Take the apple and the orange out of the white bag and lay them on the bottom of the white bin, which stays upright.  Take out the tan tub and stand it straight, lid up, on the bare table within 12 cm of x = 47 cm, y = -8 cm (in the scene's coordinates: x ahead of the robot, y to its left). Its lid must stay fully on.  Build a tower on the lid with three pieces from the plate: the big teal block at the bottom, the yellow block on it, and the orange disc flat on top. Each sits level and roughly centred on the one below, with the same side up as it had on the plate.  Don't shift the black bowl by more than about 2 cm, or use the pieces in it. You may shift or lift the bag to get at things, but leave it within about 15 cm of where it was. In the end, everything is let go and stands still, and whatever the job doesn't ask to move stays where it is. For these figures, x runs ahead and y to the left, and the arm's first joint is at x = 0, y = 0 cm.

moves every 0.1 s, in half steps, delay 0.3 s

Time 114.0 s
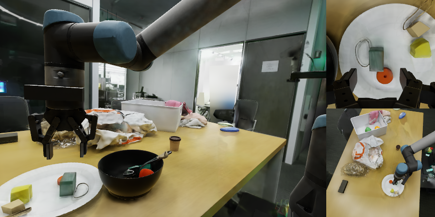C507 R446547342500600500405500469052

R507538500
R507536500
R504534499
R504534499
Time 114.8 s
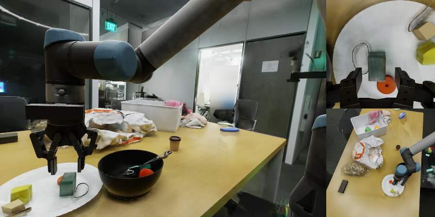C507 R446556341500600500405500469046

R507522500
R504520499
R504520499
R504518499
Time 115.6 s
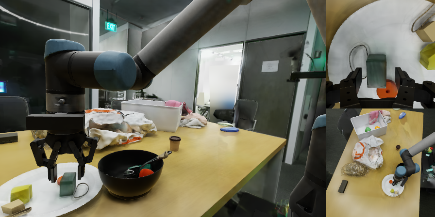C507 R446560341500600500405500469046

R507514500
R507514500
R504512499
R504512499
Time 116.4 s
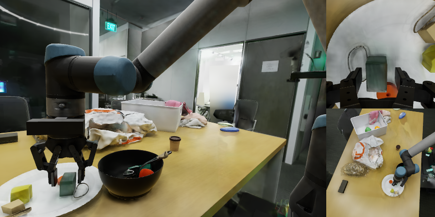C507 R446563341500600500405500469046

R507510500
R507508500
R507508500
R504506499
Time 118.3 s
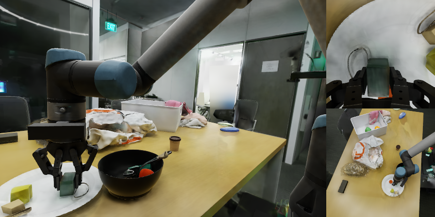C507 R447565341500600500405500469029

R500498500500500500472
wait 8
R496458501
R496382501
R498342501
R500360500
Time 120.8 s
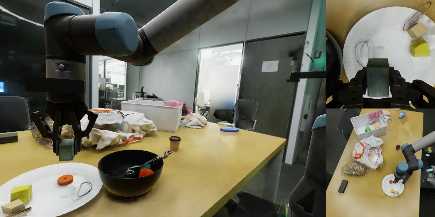C507 R447543341500600500405500469028

hold
hold
hold
hold
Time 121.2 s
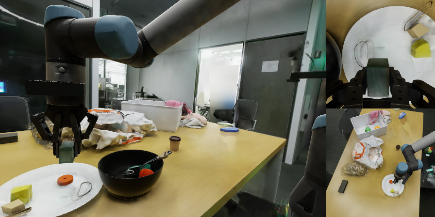C507 R447544341500600500405500469028

hold
R506498515500506500490
R521496556501522502490
R548494619501546502490
R585492686501574502490
R626490745501600502490
R612490706501584502490
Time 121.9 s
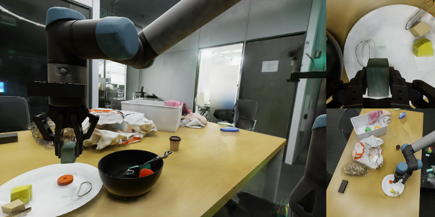C507 R448545343501600500404501472028

R645492728501600502490
R615492666501574502490
R653494691501592502490
R690494705501608502490
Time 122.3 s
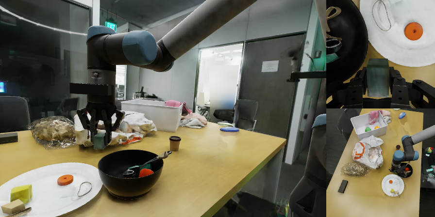C507 R459545367501600500400501505028

R662494666501590502490
R692496670501602502490
R704498656500606500490
R664498618500584500490
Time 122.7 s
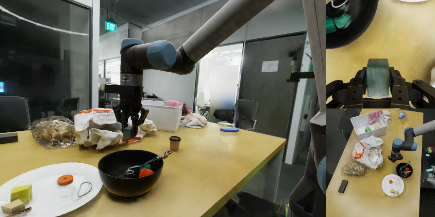C507 R477544390500600500409501542028

R668498607500584500490
R653498586503574500490
R627498568503560500490
R590498545503542500490
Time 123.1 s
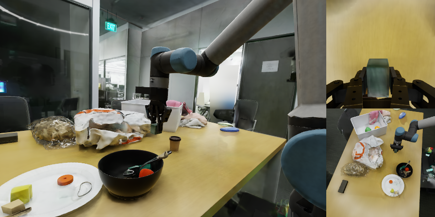C507 R499544409500600499433501575028

R557498527503526500490
R531496515501514502490
R516496508501508502490
R506496505
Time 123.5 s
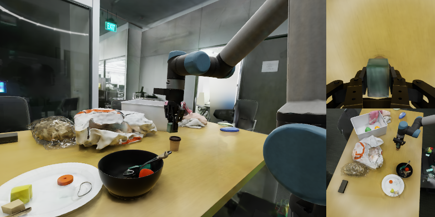C507 R514545417500600499455501589028

R504496505
R502496503
R501496502
hold
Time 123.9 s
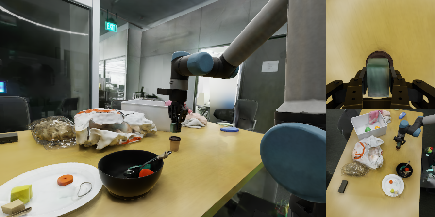C507 R517545418500600499459501591028

hold
hold
hold
hold
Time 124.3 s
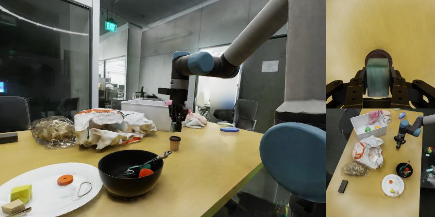C507 R517544419500600500459500591028

R499506498
R500510500
R500514500
R500518500
R500520500
R500518500
R500518500
R500516500
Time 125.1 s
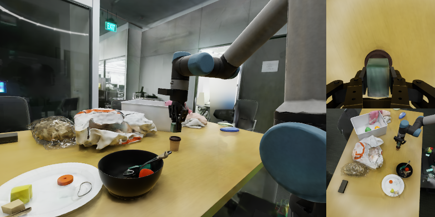C507 R517545419499600500459500591028

R500516500
R500514500
R500514500
R502514499
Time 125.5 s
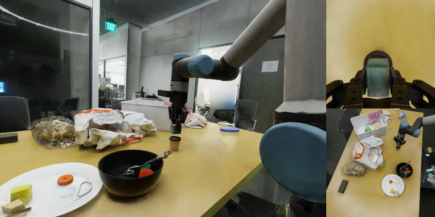C507 R517547419499600500459499591028

R502514499
R502514499
R502512499
R500512500
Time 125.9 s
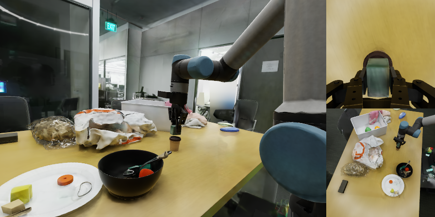C507 R517548419499600500459499591028

R500512500
R500514500
R500512500
R502510499
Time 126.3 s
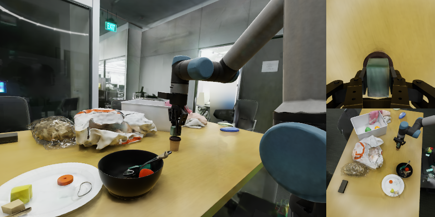C507 R517549419499600500459499591028

R502510499
R502508499
R502506499
R500506500
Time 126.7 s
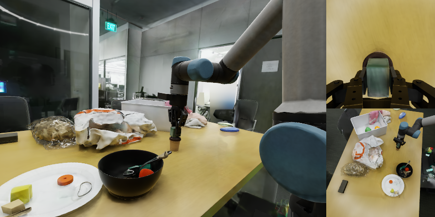C507 R517550419499600500459499591028

R500506500
hold
hold
hold
hold
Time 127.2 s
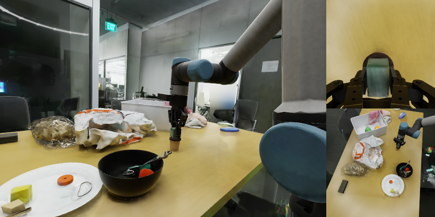C507 R517551419500600500459500591028

hold
hold
R500498500500500500526
R500498500500500500526
R500498500500500500526
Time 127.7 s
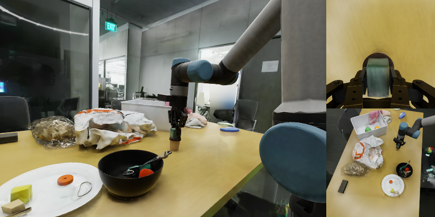C507 R517551419500600500459500591028

R500498500500500500526
R500498500500500500519
hold
hold
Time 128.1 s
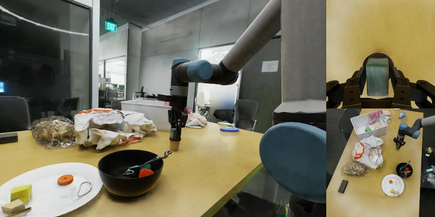C507 R517551419500600500459500591043

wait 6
R501486502
R500476500
R500464500
R500458500
R500454500
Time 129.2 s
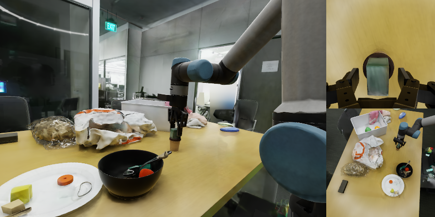C507 R517550419500600500459500591054

R500452500
R500450500
R500456500
R500468500
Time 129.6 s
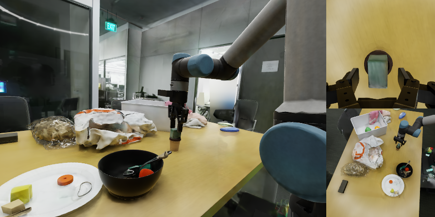C507 R517546419500600500459500591054

R500480500
R500490500
R500496500
hold
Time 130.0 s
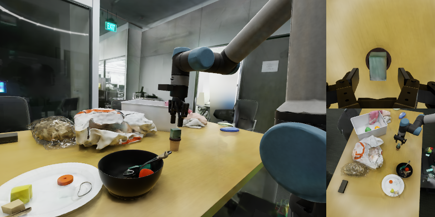C507 R517540419500600500459500591054

hold
hold
hold
R490502497500494500500
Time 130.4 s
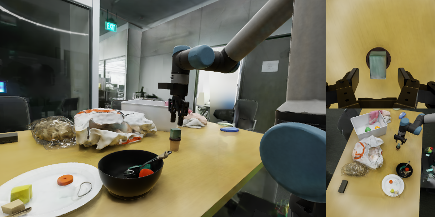C507 R517539419500600500459500591054

R459502488500480500500
R411502474500458500500
R353504452500432500500
R298508420500408500500
R248514380500384500500
R293514394500404500500
R269520357499392498500
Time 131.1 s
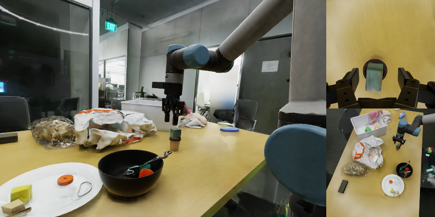C507 R509539417499600500446500584054

R332516386499420498500
R302524342500404497500
R280530292502388499500
R320528322500408500500
